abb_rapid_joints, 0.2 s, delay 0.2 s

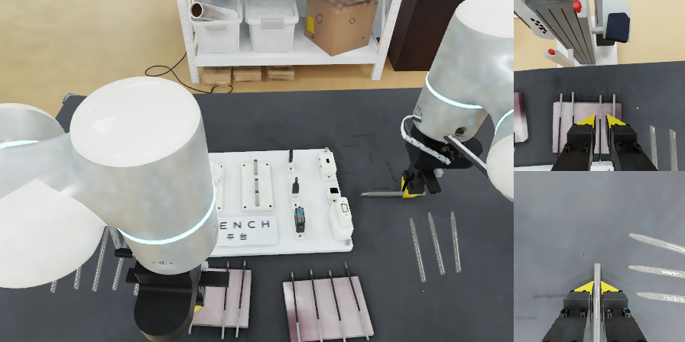R joints -8 -41 13 109 -67 30 145, 626 -279 16, 0 0 -100, -100 0 0, 8. L joints -8 -36 -3 118 61 33 124, 394 131 54, 0 0 -100, 6 100 0, 14. Camera 182 24 592, 66 0 -75, -1 -100 -1
T_ROB_R: MoveAbsJ [-7.5,-40.8,13.0,108.7,-66.7,29.6,145.0], vmax, fine, tool0;
T_ROB_R: g_MoveTo 7.8;
T_ROB_L: MoveAbsJ [-7.6,-36.0,-2.8,117.6,60.6,33.2,124.2], vmax, fine, tool0;
T_ROB_L: g_MoveTo 13.6;

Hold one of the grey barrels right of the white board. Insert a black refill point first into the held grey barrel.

T_ROB_R: MoveAbsJ [-7.7,-40.9,13.0,108.7,-66.4,29.4,144.4], vmax, fine, tool0;
T_ROB_R: g_MoveTo 0.0;
T_ROB_L: MoveAbsJ [-7.5,-36.0,-3.0,117.6,60.7,33.2,124.2], vmax, fine, tool0;
T_ROB_L: g_MoveTo 14.2;
